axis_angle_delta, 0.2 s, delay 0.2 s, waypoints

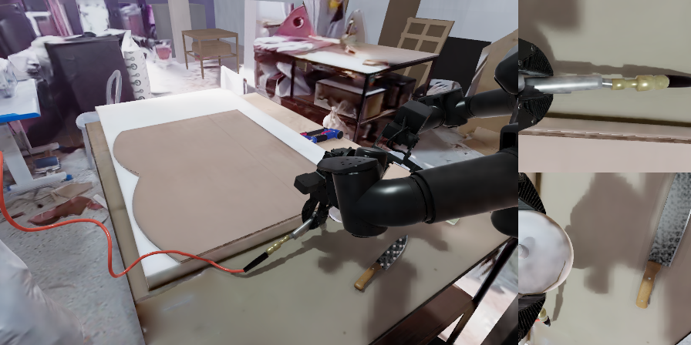R 348 59 139, 22 51 -83, -11 86 50, 90. L 437 161 83, 20 13 -97, 95 -28 15, 21. Camera 129 820 716, 52 -67 -53, -79 -61 0

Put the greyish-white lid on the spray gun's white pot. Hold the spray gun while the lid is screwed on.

right position: 0.2 -0.4 0.7; rotation: 0.25 0.42 -0.87 9.4; gripper: 8.5
left position: 0.0 0.1 -0.1; rotation: 0.48 0.82 -0.32 0.2; gripper: 0.0
